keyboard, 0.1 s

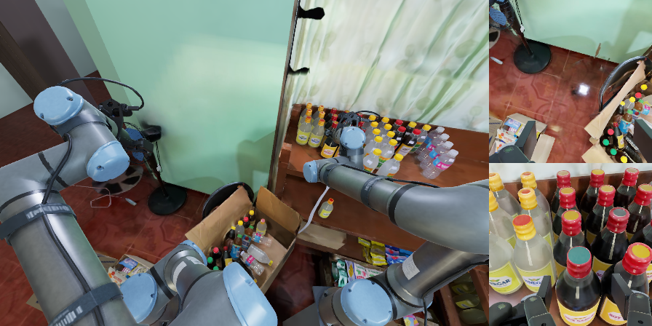R 467 620 770, 27 58 77, 94 0 -33, 57. L -347 492 489, 1 88 48, 100 -1 1, 88. Camera 1237, 2 74 68, 100 -3 0

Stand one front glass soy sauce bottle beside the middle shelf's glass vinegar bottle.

R> d4 f6 w10
